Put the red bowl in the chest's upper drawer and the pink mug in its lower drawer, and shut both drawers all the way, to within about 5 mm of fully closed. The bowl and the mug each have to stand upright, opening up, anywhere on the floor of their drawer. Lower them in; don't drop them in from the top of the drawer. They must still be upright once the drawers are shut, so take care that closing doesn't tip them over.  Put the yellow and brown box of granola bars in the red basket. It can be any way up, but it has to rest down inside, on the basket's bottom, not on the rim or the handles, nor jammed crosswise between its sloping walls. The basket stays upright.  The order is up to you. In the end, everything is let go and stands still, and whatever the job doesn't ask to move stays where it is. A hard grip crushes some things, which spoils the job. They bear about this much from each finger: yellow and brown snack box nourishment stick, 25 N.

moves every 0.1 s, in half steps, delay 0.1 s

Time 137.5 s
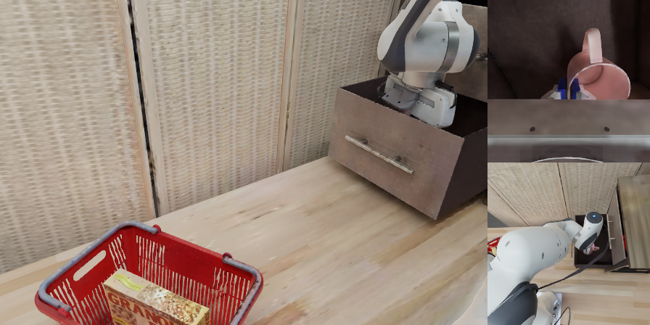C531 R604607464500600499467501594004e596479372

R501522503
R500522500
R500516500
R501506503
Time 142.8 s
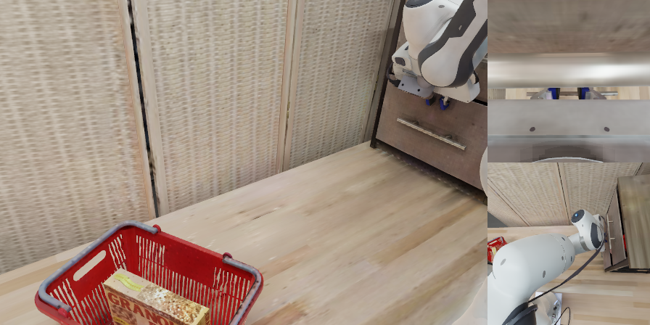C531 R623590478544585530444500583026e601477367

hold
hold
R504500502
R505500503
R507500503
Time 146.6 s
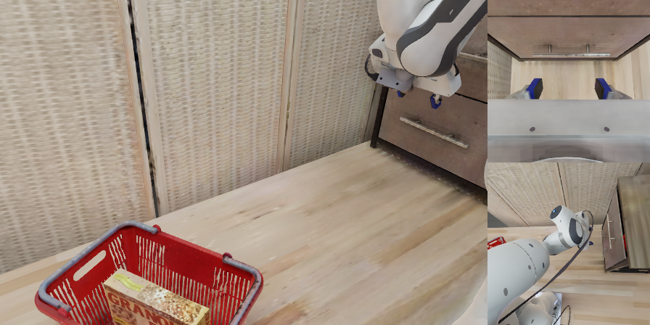C531 R605582465544585530444500583080e600472353

hold
hold
hold
hold
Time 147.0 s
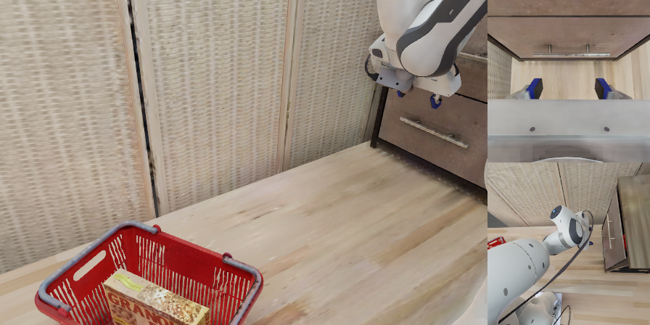C531 R605582465544585530444500583080e600472353

hold
hold
hold
hold
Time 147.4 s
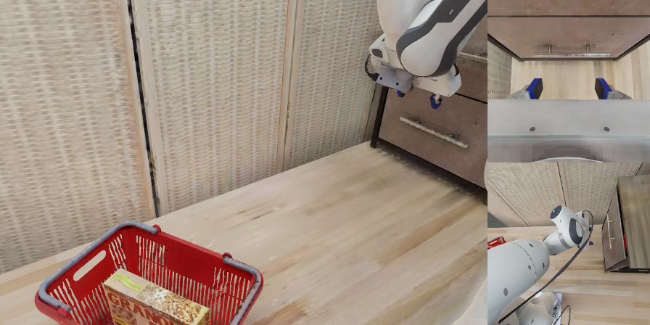C531 R605582465544585530444500583080e600472353

done
